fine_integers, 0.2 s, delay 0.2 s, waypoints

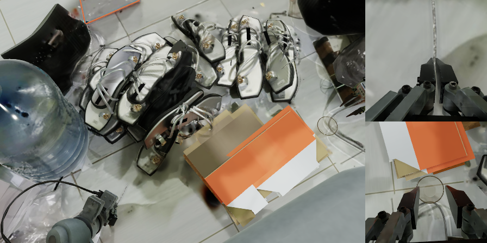R 218 -537 223, 4 44 -90, 100 -9 0, 34. L 335 189 11, 23 -36 -91, -84 -54 0, 4. Camera 121 60 1191, 29 -16 -94, -48 -88 0
21790,-53680,22284,-20626,-18839,-4762,3362,33495,18907,1080,25249,-13884,5628,396

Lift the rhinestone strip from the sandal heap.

21732,-53654,22305,-20648,-18871,-4686,3431,31834,18908,5413,25259,-13880,5569,0
